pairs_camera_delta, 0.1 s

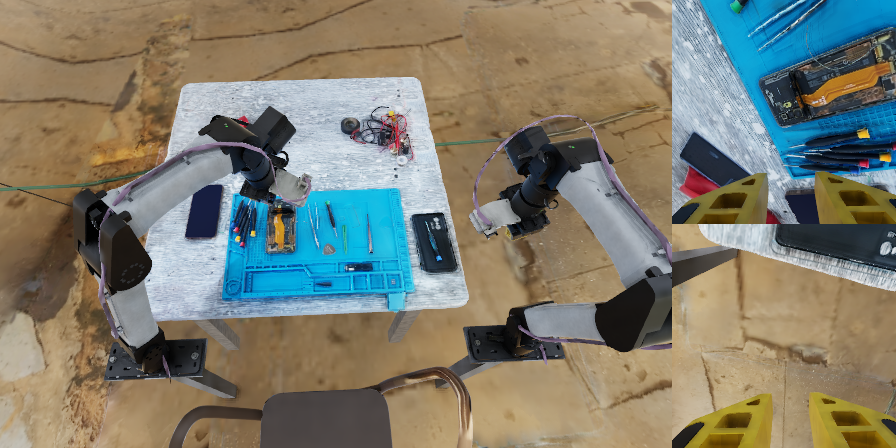R 366 6 801, 3 45 89, -31 -84 44, 19. L -143 -77 856, 8 23 97, -34 92 -19, 24. Camera 876, 0 -49 -87

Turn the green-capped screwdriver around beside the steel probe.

R: position x=-13 y=-26 z=+17 rotation rx=+6.1 ry=-2.3 rz=+2.9 grip=+1 | L: position x=+33 y=+3 z=+19 rotation rx=-0.4 ry=+3.8 rz=+14.0 grip=-1
